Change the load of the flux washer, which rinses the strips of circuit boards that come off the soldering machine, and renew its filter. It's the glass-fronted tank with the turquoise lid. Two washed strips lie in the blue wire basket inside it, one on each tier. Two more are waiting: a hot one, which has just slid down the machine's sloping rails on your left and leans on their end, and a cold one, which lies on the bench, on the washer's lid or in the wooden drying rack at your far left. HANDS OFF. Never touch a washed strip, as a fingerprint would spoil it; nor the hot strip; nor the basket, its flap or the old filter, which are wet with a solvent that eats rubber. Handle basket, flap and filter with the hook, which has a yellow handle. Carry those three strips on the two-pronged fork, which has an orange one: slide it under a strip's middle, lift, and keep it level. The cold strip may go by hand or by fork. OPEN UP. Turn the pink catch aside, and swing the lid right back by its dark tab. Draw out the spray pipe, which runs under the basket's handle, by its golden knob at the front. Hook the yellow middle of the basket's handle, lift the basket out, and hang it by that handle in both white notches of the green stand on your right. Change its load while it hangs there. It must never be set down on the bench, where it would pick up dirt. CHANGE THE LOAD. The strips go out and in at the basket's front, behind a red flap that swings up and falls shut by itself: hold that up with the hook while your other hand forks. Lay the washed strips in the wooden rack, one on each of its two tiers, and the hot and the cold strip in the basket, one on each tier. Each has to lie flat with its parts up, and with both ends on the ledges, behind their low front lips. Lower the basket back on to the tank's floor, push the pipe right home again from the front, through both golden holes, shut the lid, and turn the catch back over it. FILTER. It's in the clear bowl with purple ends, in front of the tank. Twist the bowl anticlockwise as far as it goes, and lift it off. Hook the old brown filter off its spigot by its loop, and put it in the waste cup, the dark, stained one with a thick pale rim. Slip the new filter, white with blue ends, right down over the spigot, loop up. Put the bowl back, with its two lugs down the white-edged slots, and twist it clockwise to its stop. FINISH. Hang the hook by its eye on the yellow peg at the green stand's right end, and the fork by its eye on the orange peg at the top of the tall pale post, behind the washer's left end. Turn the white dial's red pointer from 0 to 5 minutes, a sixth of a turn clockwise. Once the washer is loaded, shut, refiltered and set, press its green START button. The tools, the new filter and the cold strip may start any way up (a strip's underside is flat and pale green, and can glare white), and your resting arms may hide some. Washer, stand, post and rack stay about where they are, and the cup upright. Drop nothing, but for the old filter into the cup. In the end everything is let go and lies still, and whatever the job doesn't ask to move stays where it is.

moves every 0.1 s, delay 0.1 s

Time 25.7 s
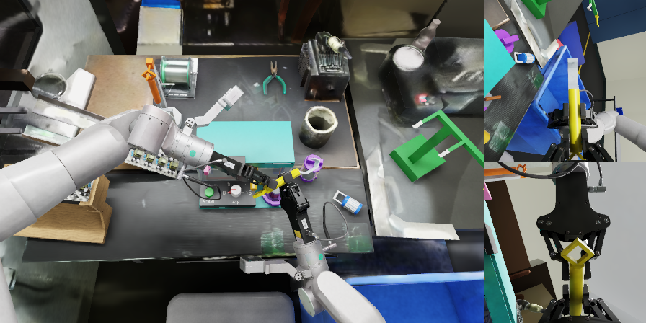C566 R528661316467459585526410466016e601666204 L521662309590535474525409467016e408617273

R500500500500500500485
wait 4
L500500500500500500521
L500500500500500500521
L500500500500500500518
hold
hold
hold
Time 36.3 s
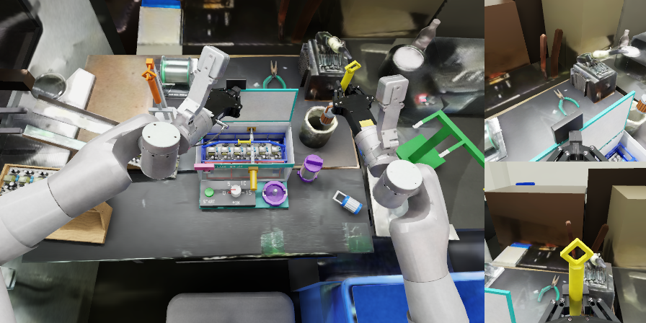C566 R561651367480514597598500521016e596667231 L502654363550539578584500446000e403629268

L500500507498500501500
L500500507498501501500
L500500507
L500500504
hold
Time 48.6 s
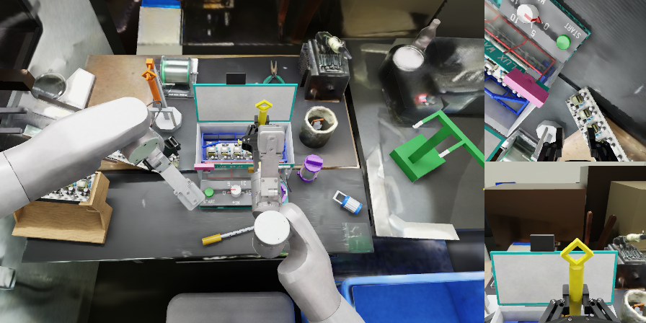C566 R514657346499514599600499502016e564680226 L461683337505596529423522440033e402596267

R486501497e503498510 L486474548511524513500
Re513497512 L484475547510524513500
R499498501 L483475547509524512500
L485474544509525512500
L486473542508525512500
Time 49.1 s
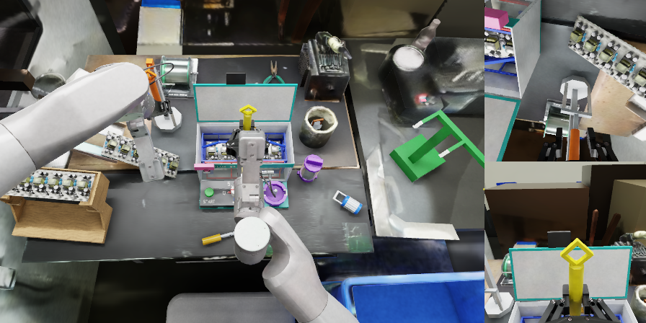C566 R508657344498514599600500502016e562680229 L454670360501590544401508485033e408591269

Re508498506 L492483524505513507500
Re508498506 L495493508502502502500
hold
hold
L499499501
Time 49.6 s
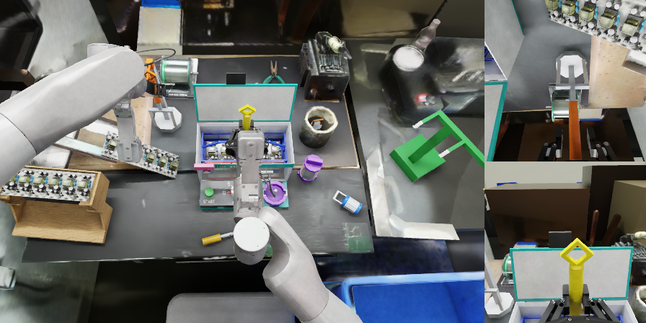C566 R508657344498514599600499502016e563679230 L451665368502587549400501502033e410590270

L499499501
hold
hold
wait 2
R501509500 L500508505
R501517500 L501516510
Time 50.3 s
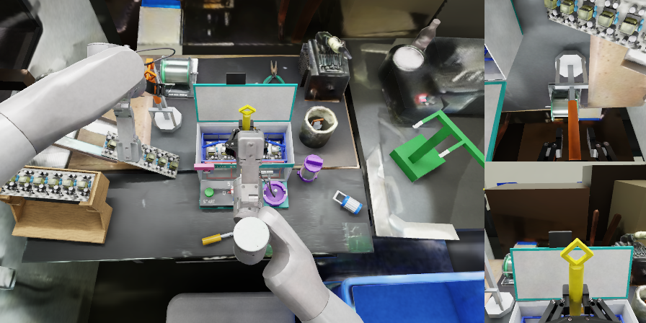C566 R508658344498513599600500502016e564679230 L451665368501587549400500502033e411590271

R500524500 L501523510
R500524500498499500490 L501523509
R500524500e510499499 L500518507
R501523500e510499501 L500514505
R501514506 L500508503500500499466
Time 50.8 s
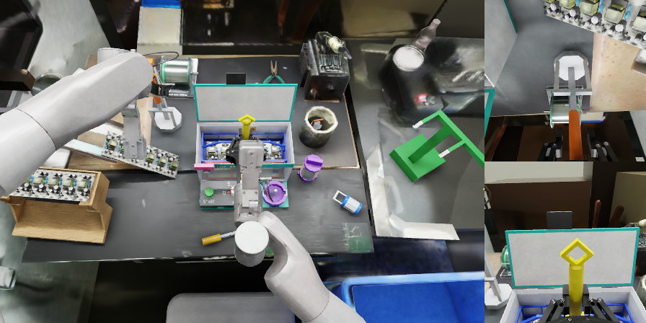C566 R508668344498515599600501502016e566679229 L451673373501587549400500502033e414594274

R501505512 L500505500500500499466
R500498516 L499502499500499500478
R501497517 L499502499500499500485
R500493510 L500502499500500500485
R501488503 L500502499500500500485
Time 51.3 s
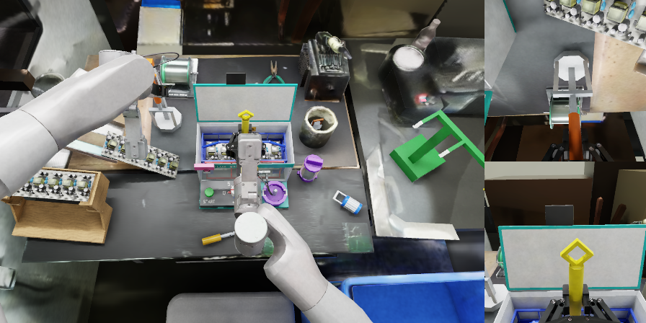C566 R508671350497515599600500503016e567678233 L451674374502587549400501502016e414595274

R500483500e504497509
R501480500e504496511
R500471500
R500464500
R500457501
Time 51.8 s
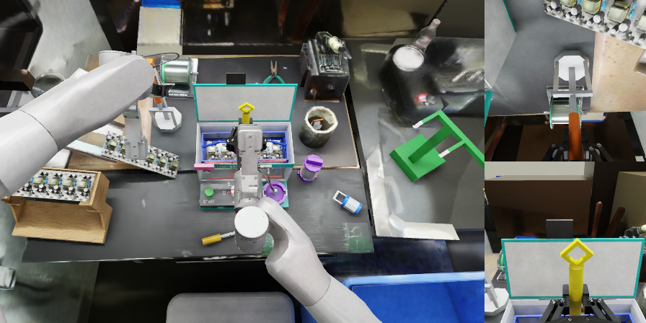C566 R508663350497517599600499503016e567677236 L451674374502587550400501502016e414595274

R501456502
R501467501
R501469501e498494515
R500471500e498493516
R500466501
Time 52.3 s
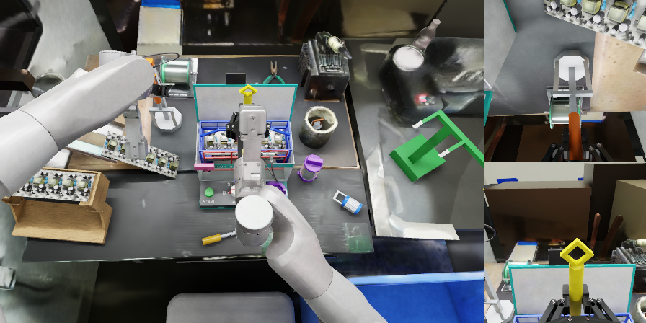C566 R508647350498517599600499502016e564675242 L451674374502587550400501502016e414595274

R500478501
R501482500
R501483500
R501481500
R501484500
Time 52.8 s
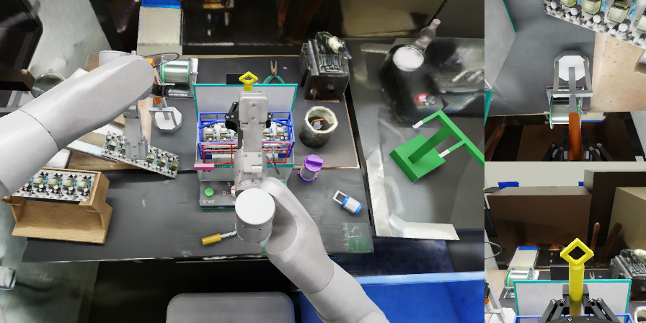C566 R508640350497516599600499503016e562674246 L451674374502587550400501502016e414595274

R501486500
R501487500e500496508
R501487500e501496508
R501486500
R500489500
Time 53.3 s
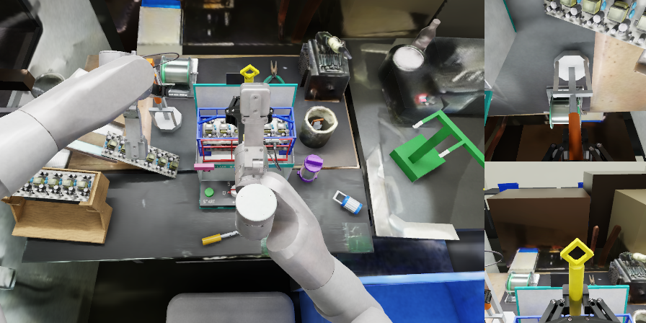C566 R508636350497516599600499503016e561673248 L451674374502587550400501502016e414595274

R501492500
R501495500
R501495500
R501495500
R501496500
R501497500
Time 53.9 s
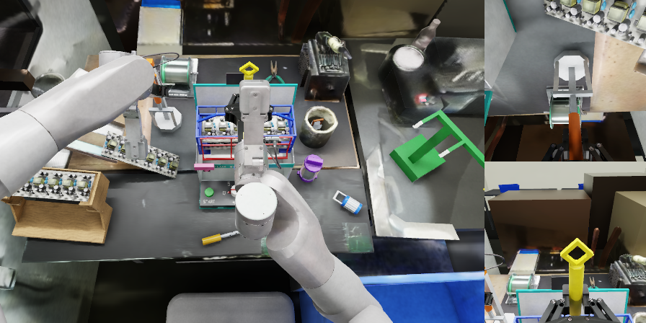C566 R508635350497515599600500503016e560672249 L451674374502587550400501502016e414595274

R501498500
R501498500
hold
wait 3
R500495500
R500491500
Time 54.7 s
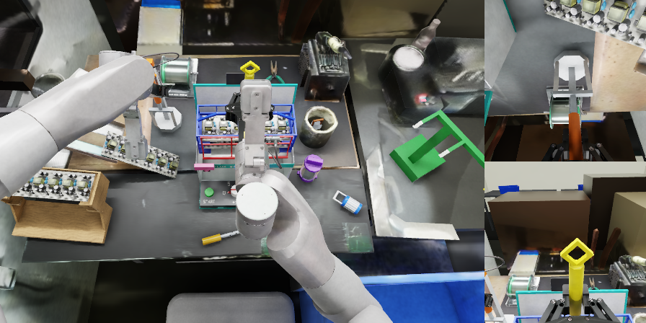C566 R508634350498515599600500502016e560672249 L451674374502587550400501502016e414595274

R516483495500504500490
R531478491500507500490
R537480490501508501490
R535488490500508501490
R527495491499507500490
